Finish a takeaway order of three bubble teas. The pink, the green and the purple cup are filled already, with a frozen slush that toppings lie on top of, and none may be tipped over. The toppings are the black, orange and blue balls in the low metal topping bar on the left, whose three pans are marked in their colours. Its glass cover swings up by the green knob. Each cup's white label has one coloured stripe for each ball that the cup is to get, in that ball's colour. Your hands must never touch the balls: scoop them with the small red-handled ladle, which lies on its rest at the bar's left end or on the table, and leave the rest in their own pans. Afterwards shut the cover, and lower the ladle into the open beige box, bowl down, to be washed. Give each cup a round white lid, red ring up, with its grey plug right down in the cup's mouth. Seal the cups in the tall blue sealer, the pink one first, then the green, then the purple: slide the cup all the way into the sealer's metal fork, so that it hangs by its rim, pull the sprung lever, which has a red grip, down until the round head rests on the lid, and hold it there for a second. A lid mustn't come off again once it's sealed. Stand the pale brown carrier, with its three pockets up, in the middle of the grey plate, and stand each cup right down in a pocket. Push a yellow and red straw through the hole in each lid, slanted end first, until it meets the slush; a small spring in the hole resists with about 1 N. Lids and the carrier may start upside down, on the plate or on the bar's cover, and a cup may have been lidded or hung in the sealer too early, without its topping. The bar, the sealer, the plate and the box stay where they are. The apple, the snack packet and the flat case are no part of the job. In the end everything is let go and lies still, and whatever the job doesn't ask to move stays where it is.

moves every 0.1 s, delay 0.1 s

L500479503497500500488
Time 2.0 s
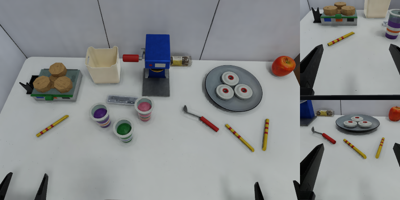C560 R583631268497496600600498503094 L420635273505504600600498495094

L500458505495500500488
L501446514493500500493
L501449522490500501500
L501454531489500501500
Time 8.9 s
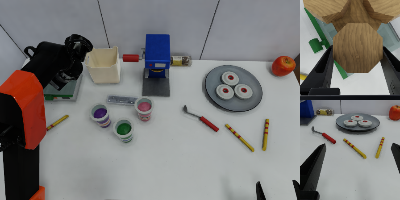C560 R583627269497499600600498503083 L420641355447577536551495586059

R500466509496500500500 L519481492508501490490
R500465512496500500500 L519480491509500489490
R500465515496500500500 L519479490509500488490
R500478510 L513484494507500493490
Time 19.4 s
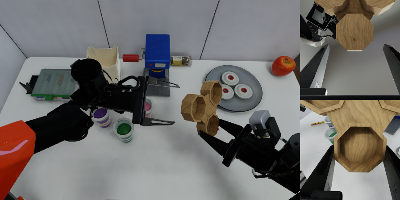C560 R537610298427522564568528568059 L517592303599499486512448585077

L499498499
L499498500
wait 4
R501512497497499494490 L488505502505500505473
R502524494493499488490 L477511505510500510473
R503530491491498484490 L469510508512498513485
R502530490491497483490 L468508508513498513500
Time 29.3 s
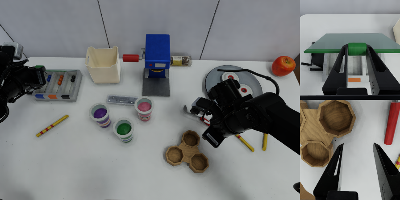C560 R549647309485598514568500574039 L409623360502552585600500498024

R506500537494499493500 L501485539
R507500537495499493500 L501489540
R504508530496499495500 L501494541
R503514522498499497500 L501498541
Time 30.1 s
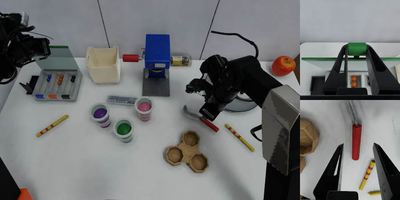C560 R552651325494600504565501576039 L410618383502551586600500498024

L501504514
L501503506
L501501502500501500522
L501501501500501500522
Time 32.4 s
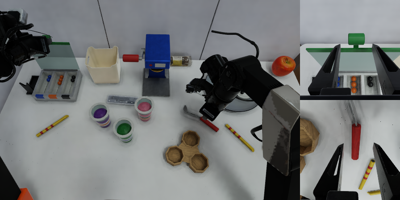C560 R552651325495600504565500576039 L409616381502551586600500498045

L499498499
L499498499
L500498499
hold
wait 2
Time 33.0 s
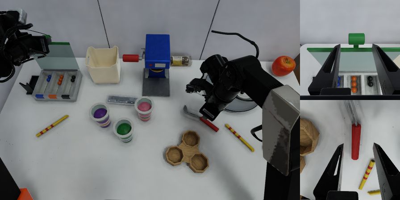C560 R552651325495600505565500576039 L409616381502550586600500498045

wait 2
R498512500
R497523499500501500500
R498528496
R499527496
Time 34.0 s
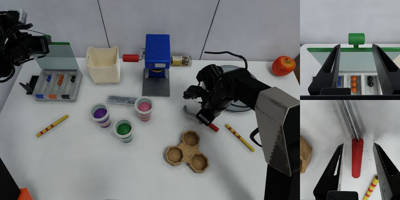C560 R551662325494600506566499575039 L409616381502550586600500498045

R500503498499501499460
R500502498499501499460
R499503498499500500476
R499503499499500500486
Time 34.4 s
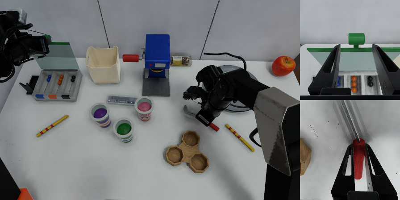C560 R551662325495600506567499575015 L409616381502550586600500498045

R500502498499500500486
R500502499499500500486
R500486499
R500470499
R499459502
R498457505
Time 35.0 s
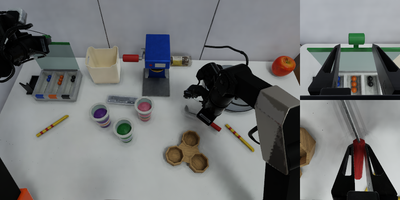C560 R552655324496600503567501575015 L409616381502550586600500498045

R498472504
R498488504
R499498501
hold
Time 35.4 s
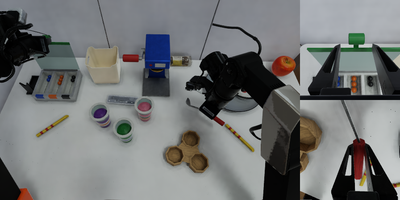C560 R551648325495600505566500575015 L409616381502550586600500498045

R500497501
R500497501
R500497501
hold
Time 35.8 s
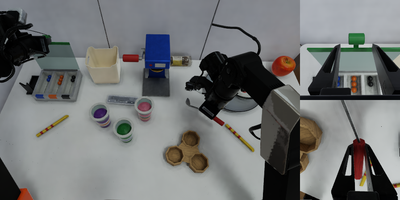C560 R551648325495600505566500575015 L409616381502550586600500498045

hold
hold
hold
R491496498500504506490 L502498494497498494496
R482492496500508512490 L505497487494496488500
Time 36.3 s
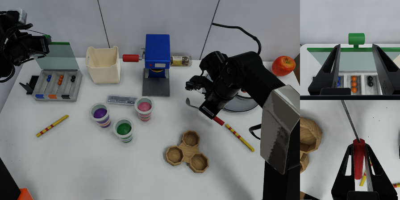C560 R550647325492600504568503573015 L410616380503552585600497499044

R479488496500509515490 L507493483492495485500
R477487495500509516490 L507491482492495484500
R477488495500510516490 L506491483493494484500
R477488494500510516490 L505493483492494484500
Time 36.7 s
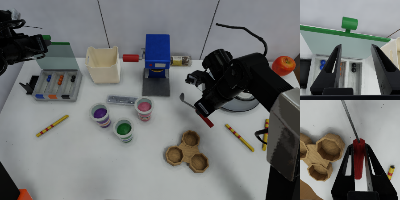C560 R540643323470595507576520562015 L413615373509561579596475508042

R476488494500510517490 L506493482492495484500
R476489494501510517490 L506492482492494484500
R477489493501509516490 L505493482492494484500
R477489492500509516490 L506493483492494484500
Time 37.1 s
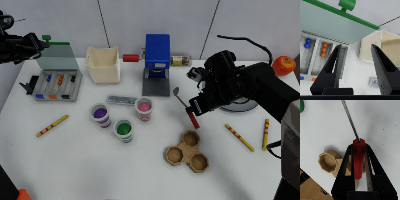C560 R530638322449585514578538550014 L416613366519567572587454520042

R477489493500509516490 L505494483491494484500
R477489493500509516490 L506494483491495484500
R476489492500509516490 L505495483492494484500
R476489492501509516490 L505498484491494484500
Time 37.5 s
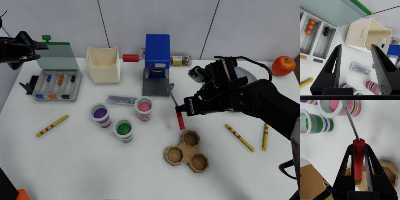C560 R521633321433571523573557538014 L419610359530570565572439533042

R476489492501509517490 L506497482491494484500
R476489492500509517490 L505495483491494484500
R475490493500509516490 L505495482491494484500
R474490494501509516490 L505494483492494484500
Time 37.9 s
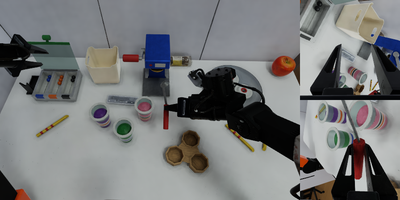C560 R511627320422552534562574527014 L421609352541570558553430547042

R472490496501509516490 L506495482491494484500
R471490498501509516490 L506494481491494484500
R468490500501509516490 L506494482491494484500
R466492502500509516490 L506495481491494484500
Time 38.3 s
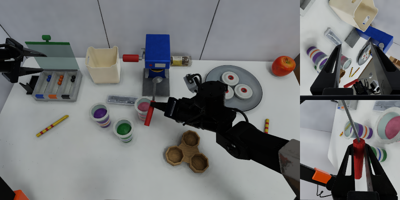C560 R500620320418531548545587521014 L424607345553566553532427560042

R465494502499509516490 L506495481491494484500
R465493503500509516490 L506494480491494484500
R465492502500509516490 L506494480491494484500
R465492502500509516490 L506494480491494484500
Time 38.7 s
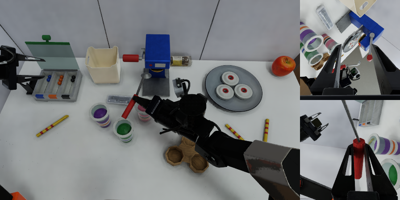C560 R487617323421513560526596514014 L427605338564560549510431572042

R464489503500509516490 L506494481492494484500
R464488503500509517490 L506494481492494484500
R464488503501509517490 L507493481492494484500
R464489503501510517490 L507493481492494484500
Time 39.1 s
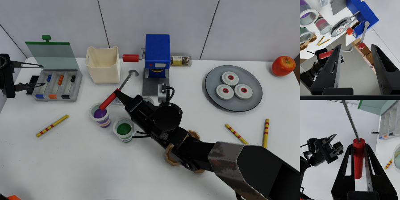C560 R474612325430494571505599512014 L430603331573550547488442581042

R464489503500510517490 L507493480492494484500
R464489502500509517490 L506494480492494485500
R476492500501505511490 L503495487496496491500
R480493500501504509490 L503496489497497492500
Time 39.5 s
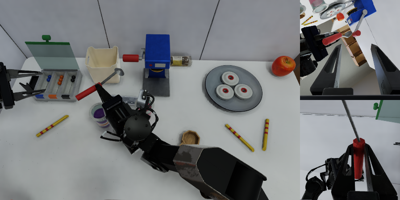C560 R463609327441482579487598513014 L432602325578541547473454585042

R482492503500506510490 L504496490495496491500
R481491502500505510490 L504497489495496491500
R484496500500503507490 L503496491498498494500
R488498501500503506490 L504498495499499496500
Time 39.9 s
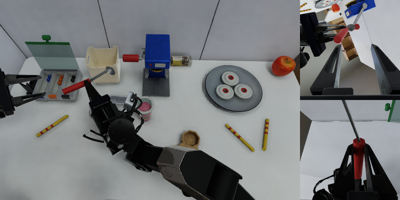C560 R457605328450475583476596515014 L434601321581534548464463586042

R490496501500503506490 L506499499498499497500
R490496499500502505490 L507501499499499498500
R491497499500502504490 L507500499499499498500
R492498500500502504490 L507500498499500498500
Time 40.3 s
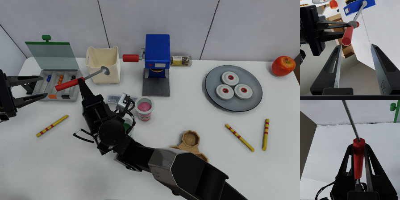C560 R453604329455471585469594516014 L435601321581532549460468586042

R492499500500502504490 L507500498500500498500
R492499500500502504490 L506501499499499497500
R494499499 L504500499
R497500499 L503499499
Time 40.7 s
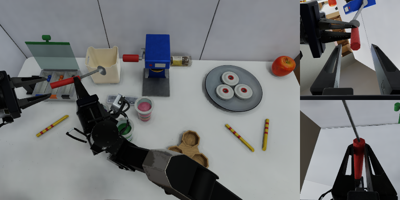C560 R450603330459469586466592517014 L437601321581530550459470586042

hold
hold
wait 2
L506502504503500502500
L511503508505500503500
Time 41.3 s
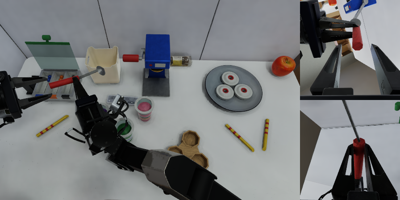C560 R450603330459469586465592517014 L438601321581530551458468585042

L512503506506501502500
L511502504504501501500
L509503503
L508502503
